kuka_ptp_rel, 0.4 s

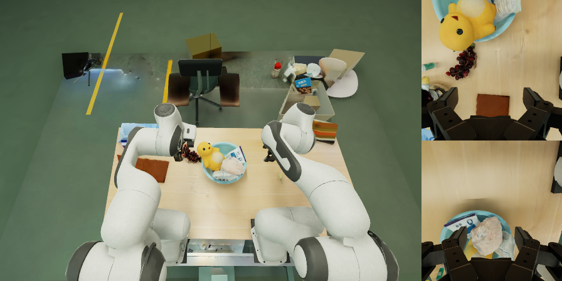R joints 2 -37 -4 -156 11 113 44, 317 -218 283, -9 22 -97, -99 8 10, 63. L joints -6 -40 -4 -155 -7 116 43, 327 178 301, 0 -6 -100, -100 7 -1, 85. Camera -111 44 1237, 46 0 -89, -1 -100 0

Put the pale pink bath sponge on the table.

R: PTP_REL {A1 1.69, A2 3.99, A3 -4.21, A4 -1.94, A5 7.84, A6 1.54, A7 -2.89}
R: GRIP(54.6)
L: PTP_REL {A1 -4.41, A2 5.36, A3 -3.36, A4 1.10, A5 -4.36, A6 5.07, A7 -1.52}
